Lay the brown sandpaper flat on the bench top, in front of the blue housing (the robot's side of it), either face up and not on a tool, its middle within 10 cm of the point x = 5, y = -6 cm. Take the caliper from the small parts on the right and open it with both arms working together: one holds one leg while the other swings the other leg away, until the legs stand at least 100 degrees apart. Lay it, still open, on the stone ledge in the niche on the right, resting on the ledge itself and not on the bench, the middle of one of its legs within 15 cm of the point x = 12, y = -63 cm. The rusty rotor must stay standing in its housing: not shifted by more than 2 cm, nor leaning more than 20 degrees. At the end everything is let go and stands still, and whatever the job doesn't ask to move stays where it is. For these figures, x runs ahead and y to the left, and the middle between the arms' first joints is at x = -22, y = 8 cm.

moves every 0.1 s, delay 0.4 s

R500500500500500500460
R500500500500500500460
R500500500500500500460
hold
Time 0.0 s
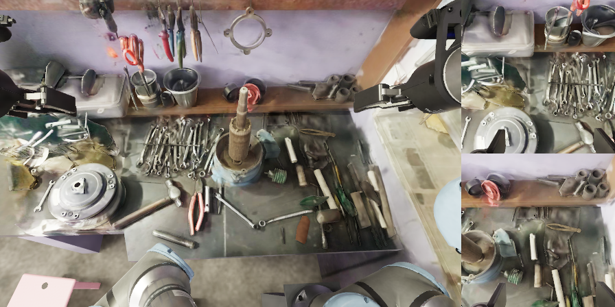C559 R575587329497588548600500505087 L418588322497588548600501506087

R500500500500500500460
R500500500500500500463
R500500500500500500478
R500500500500500500481
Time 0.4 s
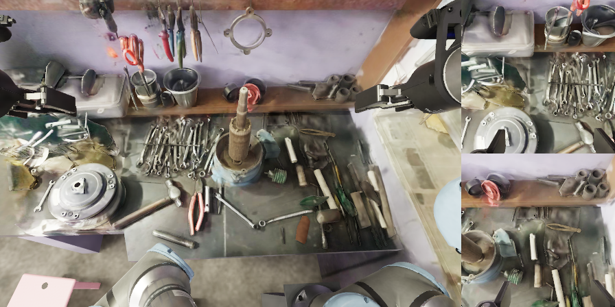C559 R575587329497588548600500505072 L418588322497588548600501506087

R500500500500500500484
R500500500500500500494
hold
hold
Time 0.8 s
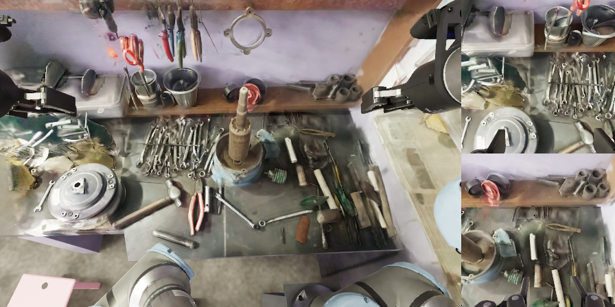C559 R575587329497588548600500505039 L418588322497588548600501506087

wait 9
R495513501497497498500
R482549502490488492500
R466600499479475484500
R452654486467460475500
R459635485471464478500
R471601484478473483500
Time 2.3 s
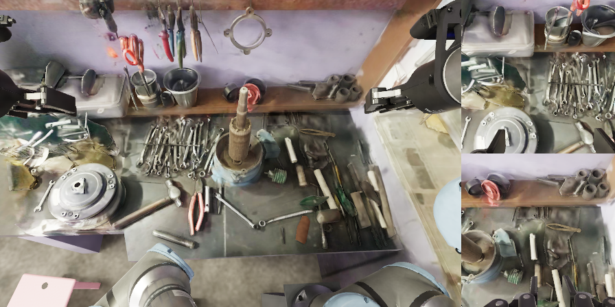C559 R575588329497588548600500506028 L418588322497588548600501506087

R475620466473465480500
R481645442465455474500
R486626447469460478500
R493594457476470483500
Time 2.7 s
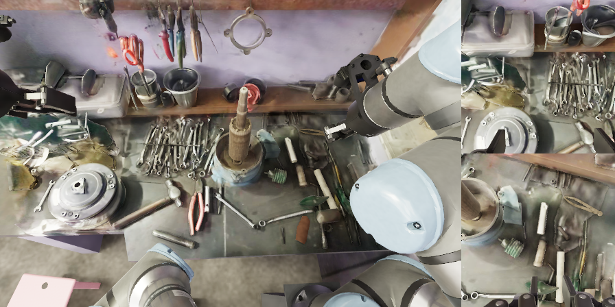C559 R565616328502596529594488531028 L418588322497588548600501506087

R505598442472465480500
R518602429468460478500
R518584439473466481500
R527579435472466481500
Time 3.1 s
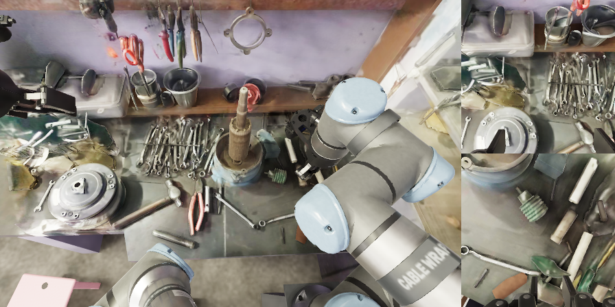C559 R560646318515599507577484562028 L418588322497588548600501506087

R527558448478473485500
R521540462484481489500
R515524476490488493500
R508512487494493496500
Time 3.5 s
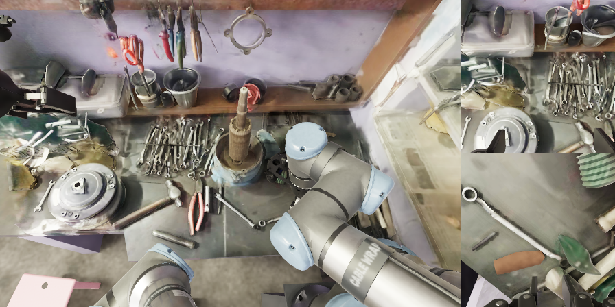C559 R562669304531595491553490584028 L418588322497588548600501506087

R504506494497496498500
R502503497
R501501499
hold
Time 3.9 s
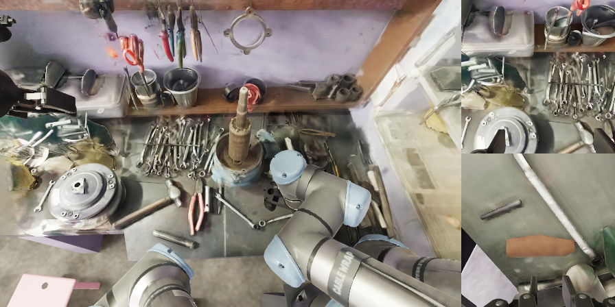C559 R567680294543589484537499593028 L418588322497588548600501506087

hold
hold
hold
R501503501
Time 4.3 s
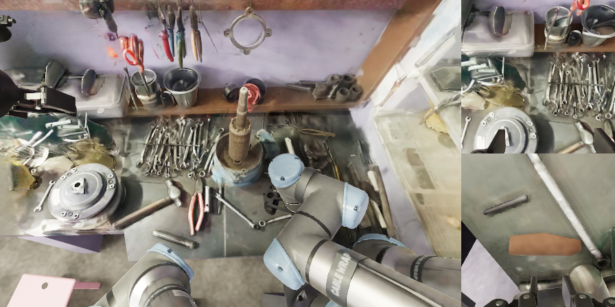C559 R568681292544588484534500594028 L418588322497588548600501506087

R502507501
R503510501500501500500
R504511500
R504511500500502500500
R504511500
R503509500
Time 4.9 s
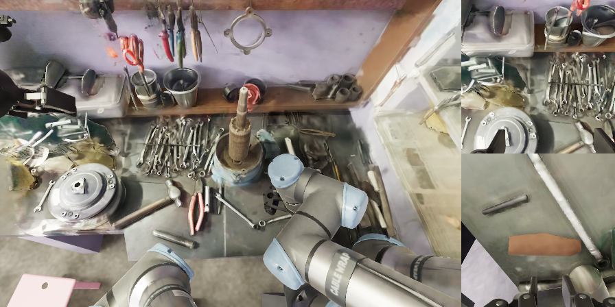C559 R568681292544588484534500594028 L418588322497588548600501506087

R503508500
R502508500
R502507500
R502507500
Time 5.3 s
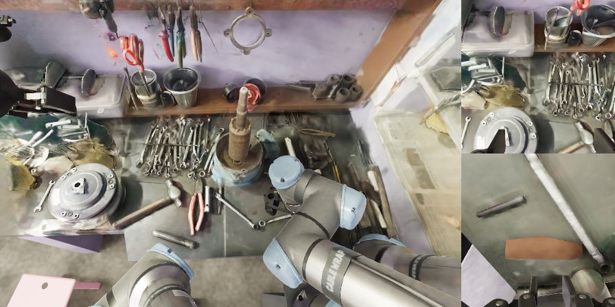C559 R569684293544588483535500594028 L418588322497588548600501506087

R502506500
R502506500
R502505500
R502505501
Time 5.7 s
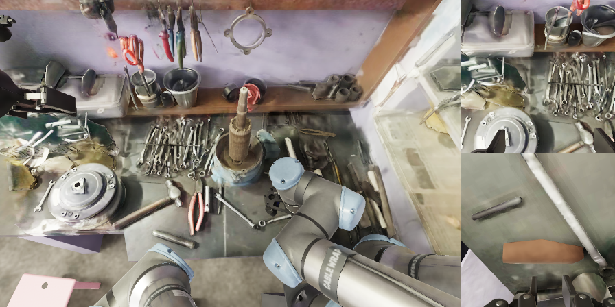C559 R570686293544588483535500594028 L418588322497588548600501506087

R502504501
R502504500500501500500
R501504500
R501504500
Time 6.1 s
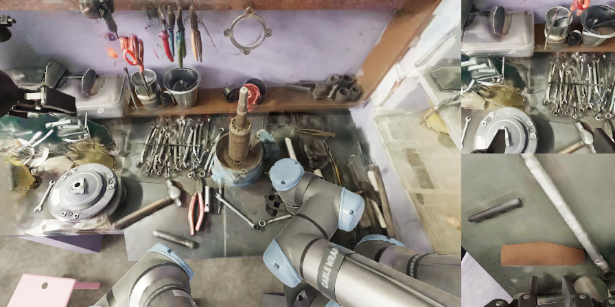C559 R570687293544588483535500594028 L418588322497588548600501506087

R501504500
R501504500
R502504500
R502505500
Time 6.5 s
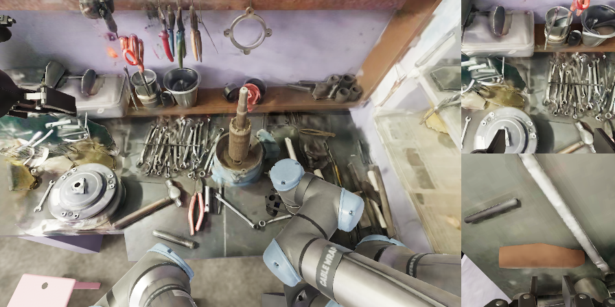C559 R571688293544588483536500593028 L418588322497588548600501506087

R501504500
R501503500
hold
hold
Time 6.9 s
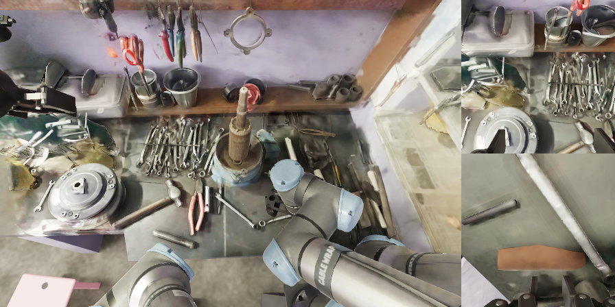C559 R571689293544588483536500593028 L418588322497588548600501506087

hold
hold
hold
hold
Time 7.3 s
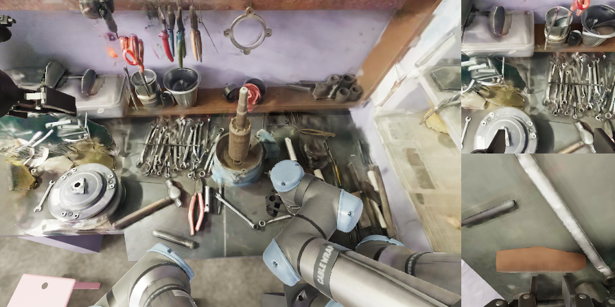C559 R571690293544588483536500593028 L418588322497588548600501506087

R500501500
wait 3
R500501500
hold
R500501500
R500501500
R500501500
R500501500
R500501500
R500501500
R500501500
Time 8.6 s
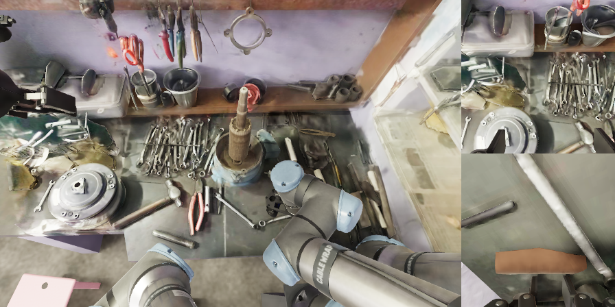C559 R571691293544588483536500593028 L418588322497588548600501506087

R500501500
R500501500
R500501500
R500501500
R500501500
R500501500
R500501500
R500501500
R500501500
R500501500
R500501500
R500502500
R500500500
hold
R500499500
R500498500
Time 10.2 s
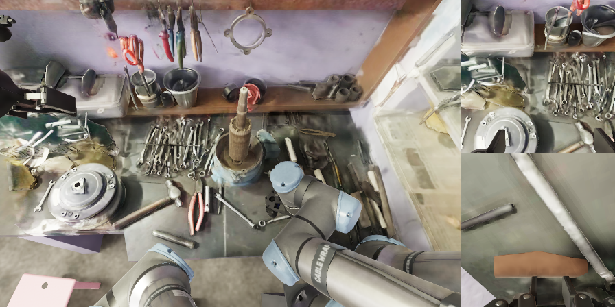C559 R571692293544588483536500593028 L418588322497588548600501506087

R500497500
R500496500
R500496500
R499497501
R499498501
R499498501
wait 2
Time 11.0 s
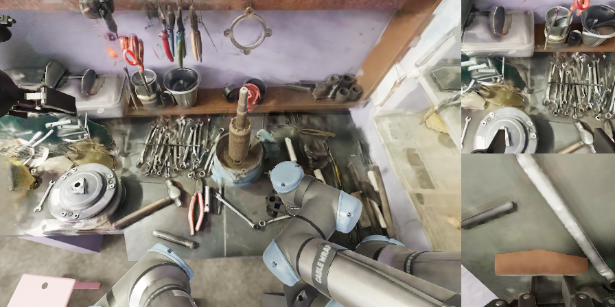C559 R571691292544588482536500593028 L418588322497588548600501506087

hold
hold
hold
hold
hold
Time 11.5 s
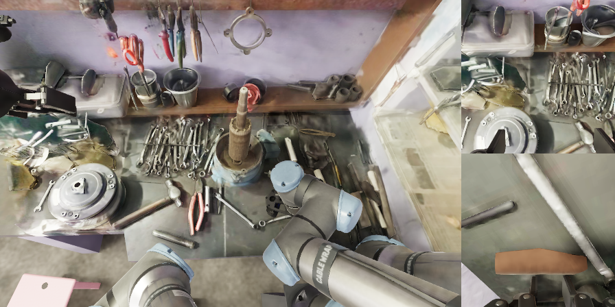C559 R571691293544588483536500593028 L418588322497588548600501506087

R500502499
R500504499
R499504499500499500500
R498504498500497500500
R494503498500493500500
R491502498500489500500
R489502498500487500500
R487501498500485500500
R487501498500485500500
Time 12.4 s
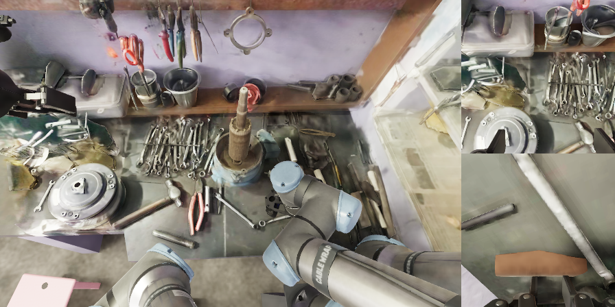C559 R571691293544588483535500594028 L418588322497588548600501506087

R486501498500485500500
R488499498500488500500
R500500500500500500500
R500500500
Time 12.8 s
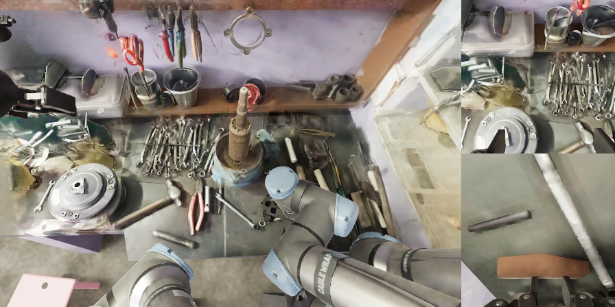C559 R569691292546588488526500597028 L418588322497588548600501506087

R503500500
R502500500
hold
hold
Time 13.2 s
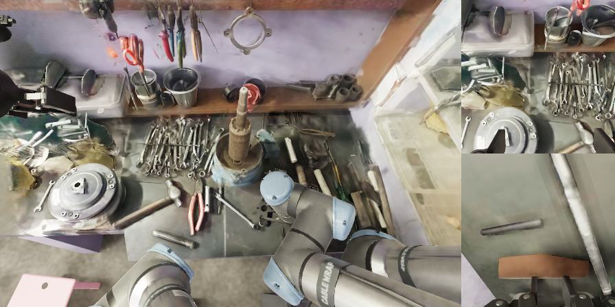C559 R566691292546588491519500598028 L418588322497588548600501506087

hold
hold
hold
hold
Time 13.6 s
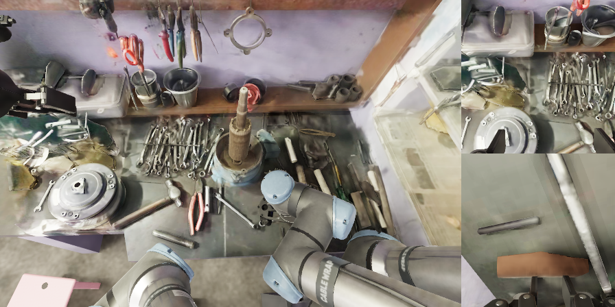C559 R567691292546588490521500598028 L418588322497588548600501506087

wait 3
R502501500
R504501499500500501500
R504501499
R504501499
R500501499500498501500
R496501499500497501500
R492500499500494500500
R490500499500491500500
R490500499500491500500
R491500499500490500500
